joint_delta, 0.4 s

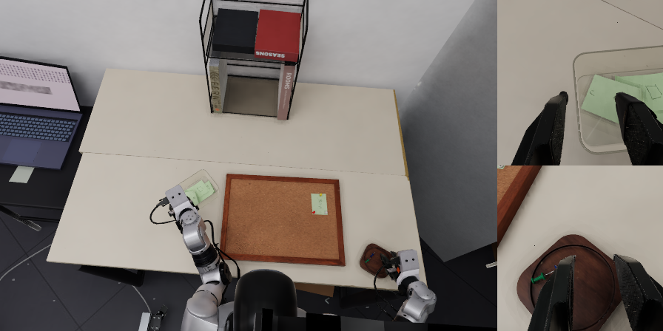R joints 10 -51 -34 16 26 21 57, 235 -386 54, 79 22 -57, 26 -97 -2, 31. L joints -45 -2 31 -21 9 88 19, 353 277 87, 64 46 -62, 59 -81 0, 37. Camera -21 45 1098, 46 1 -89, 6 -100 2

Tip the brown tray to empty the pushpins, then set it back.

R484476503566489475526499 L461491537552520466537499
